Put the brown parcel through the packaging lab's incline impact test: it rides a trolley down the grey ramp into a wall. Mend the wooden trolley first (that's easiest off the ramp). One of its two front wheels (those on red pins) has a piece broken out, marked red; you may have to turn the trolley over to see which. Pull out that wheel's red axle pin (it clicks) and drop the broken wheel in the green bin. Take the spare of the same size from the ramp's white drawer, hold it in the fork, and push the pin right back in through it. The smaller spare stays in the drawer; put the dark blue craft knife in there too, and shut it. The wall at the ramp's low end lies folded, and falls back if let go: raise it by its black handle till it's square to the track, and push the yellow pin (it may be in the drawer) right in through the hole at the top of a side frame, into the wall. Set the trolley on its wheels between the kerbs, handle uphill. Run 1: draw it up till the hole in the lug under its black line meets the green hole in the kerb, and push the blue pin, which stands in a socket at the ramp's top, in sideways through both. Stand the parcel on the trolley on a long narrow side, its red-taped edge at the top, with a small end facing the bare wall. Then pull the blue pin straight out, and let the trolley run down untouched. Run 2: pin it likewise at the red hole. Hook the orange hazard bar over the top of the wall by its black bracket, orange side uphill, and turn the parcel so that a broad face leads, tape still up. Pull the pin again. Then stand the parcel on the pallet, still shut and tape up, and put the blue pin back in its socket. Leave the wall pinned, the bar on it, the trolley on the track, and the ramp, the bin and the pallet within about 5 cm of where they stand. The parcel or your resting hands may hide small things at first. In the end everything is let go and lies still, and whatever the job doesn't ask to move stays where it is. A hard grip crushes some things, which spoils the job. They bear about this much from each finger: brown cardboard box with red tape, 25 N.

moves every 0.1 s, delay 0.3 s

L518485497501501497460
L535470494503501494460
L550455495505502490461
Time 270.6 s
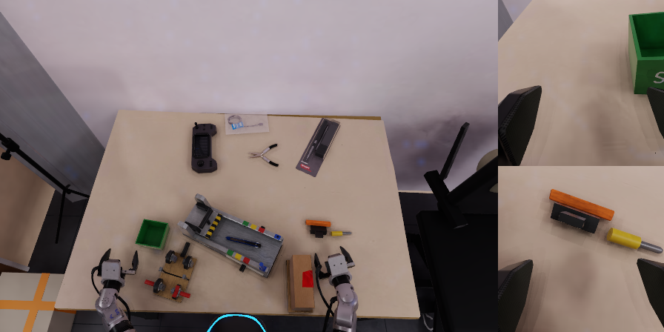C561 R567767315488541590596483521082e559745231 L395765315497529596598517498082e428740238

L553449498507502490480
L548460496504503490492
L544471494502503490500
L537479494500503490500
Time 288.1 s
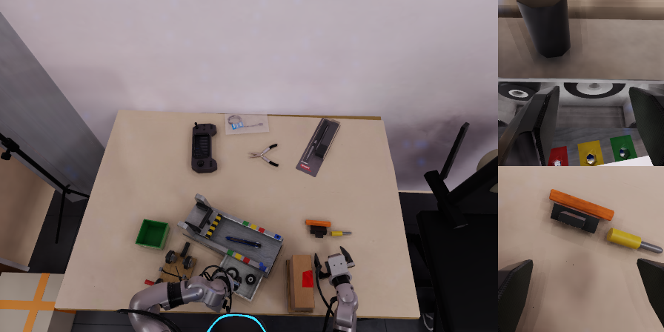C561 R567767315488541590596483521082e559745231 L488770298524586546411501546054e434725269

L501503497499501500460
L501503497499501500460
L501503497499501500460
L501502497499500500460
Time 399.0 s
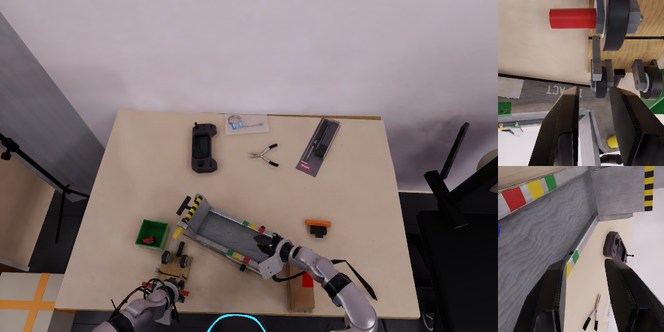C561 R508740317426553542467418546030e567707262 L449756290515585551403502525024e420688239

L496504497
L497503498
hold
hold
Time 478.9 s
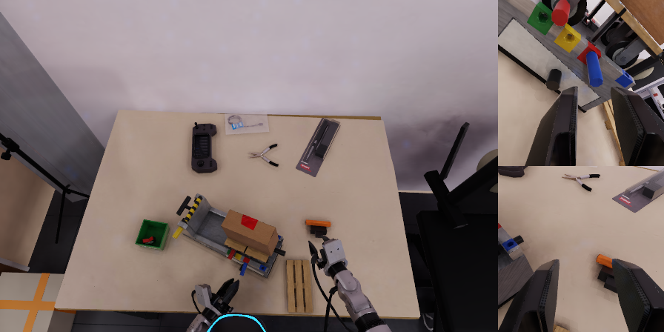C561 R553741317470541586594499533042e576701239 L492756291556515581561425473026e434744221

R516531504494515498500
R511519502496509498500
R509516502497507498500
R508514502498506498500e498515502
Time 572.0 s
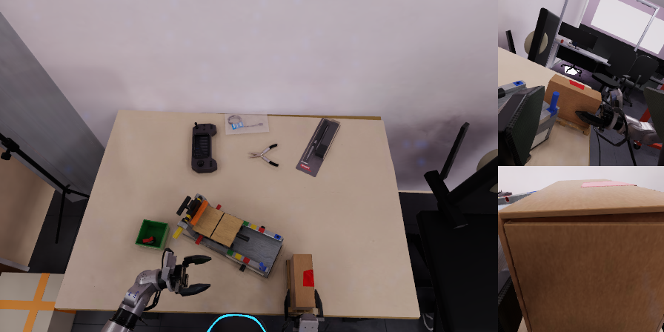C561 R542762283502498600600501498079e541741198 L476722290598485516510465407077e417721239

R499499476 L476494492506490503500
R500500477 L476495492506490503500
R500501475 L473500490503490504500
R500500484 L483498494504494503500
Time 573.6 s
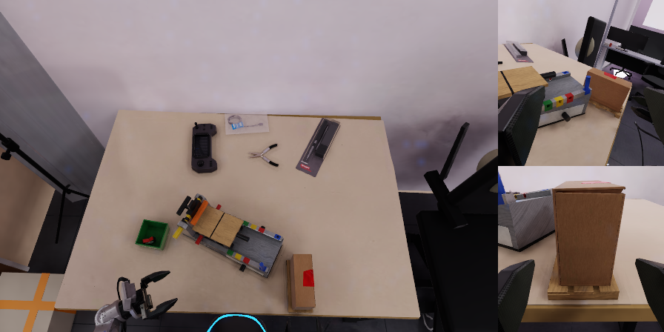C561 R541762264501497600600500499079e538732190 L452722282589492545542476413077e418714217

R501502497 L499504499
R501502497 L499504499
R501502498 L499503499
L499502500
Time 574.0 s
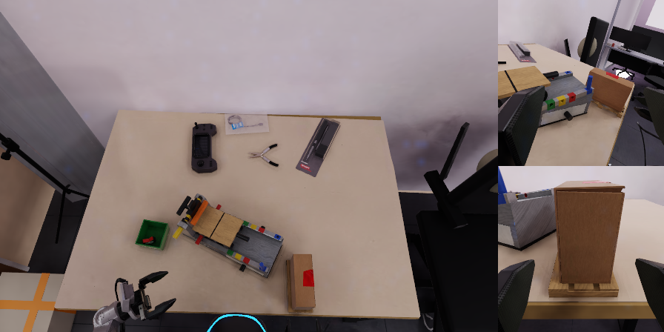C561 R541762263501497600600500499079e538732190 L451722282588492546544477413077e418714216

hold
hold
hold
hold
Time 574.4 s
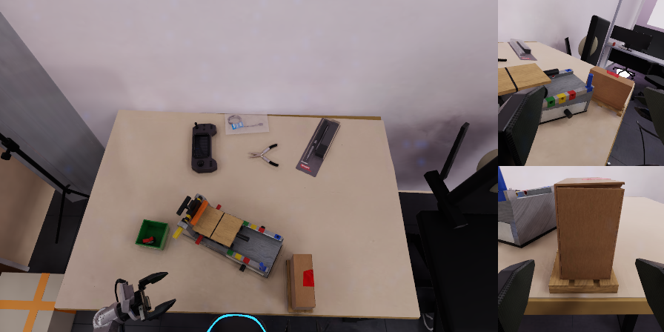C561 R541763262501498600600500499079e538731190 L451722281588493547544476414077e418714216

hold
hold
hold
hold
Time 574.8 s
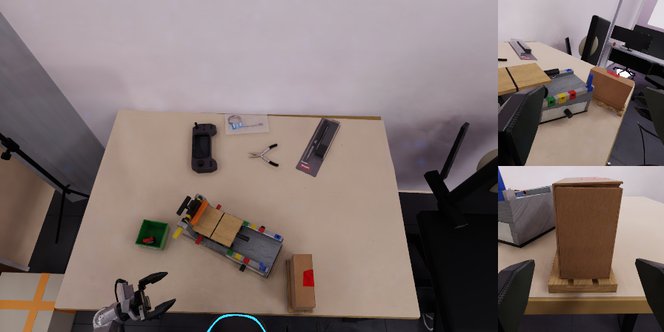C561 R541763262502498600600500498079e538731190 L451723281588493547544476414077e418714216

hold
hold
hold
hold
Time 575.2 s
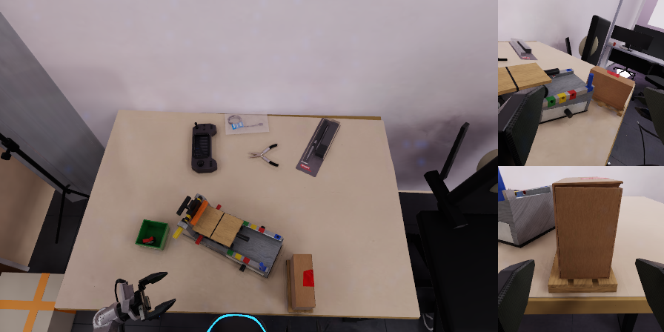C561 R541763262502498600600500498079e538731190 L451723281588493547544476414077e418714216

hold
hold
hold
hold
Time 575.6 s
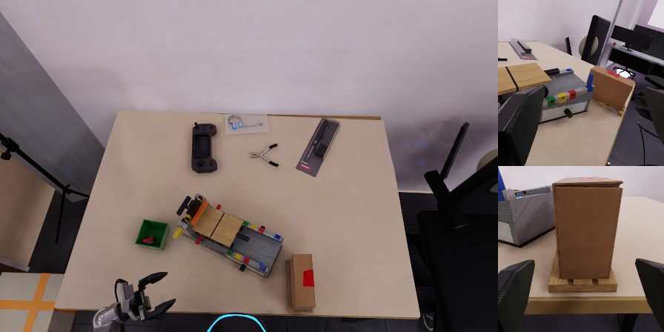C561 R541763262502498600600500498079e538731190 L451723281588493547544476414077e418714216

done
